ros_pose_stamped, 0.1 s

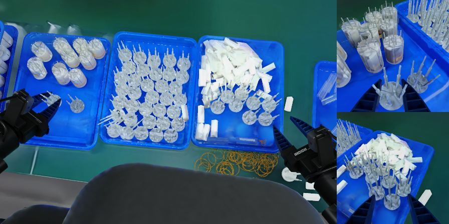R 315 -276 107, 73 47 -49, 55 -84 0, 46. L 317 333 57, 75 -40 -53, -48 -88 0, 28. Camera 128 -7 931, 22 3 -98, 13 -99 0
right_pose: {position: {x: 0.3150, y: -0.2760, z: 0.1073}, orientation: {x: -0.828, y: -0.247, z: -0.483, w: 0.143}}
right_gripper: {position: 0.0458}
left_pose: {position: {x: 0.3175, y: 0.3328, z: 0.0571}, orientation: {x: 0.848, y: -0.217, z: 0.470, w: 0.118}}
left_gripper: {position: 0.0277}

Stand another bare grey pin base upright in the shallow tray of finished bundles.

right_pose: {position: {x: 0.3150, y: -0.2760, z: 0.1073}, orientation: {x: -0.828, y: -0.246, z: -0.483, w: 0.143}}
right_gripper: {position: 0.0461}
left_pose: {position: {x: 0.3204, y: 0.3331, z: 0.0461}, orientation: {x: 0.847, y: -0.214, z: 0.471, w: 0.118}}
left_gripper: {position: 0.0125}
